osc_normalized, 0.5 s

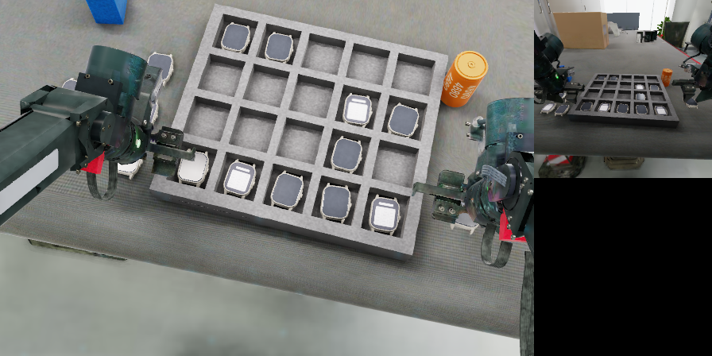R 461 -200 69, 23 -1 -97, 3 100 0, 38. L 456 236 49, 31 -2 -95, 2 100 -1, 50. Camera 178 1 803, 34 8 -94, 22 -97 0

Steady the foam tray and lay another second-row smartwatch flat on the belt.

[-0.138, -0.288, -0.084, -0.003, 0.004, -0.012, 0.38, 0.000, 0.000, 0.000, 0.000, 0.000, 0.000, -0.17]
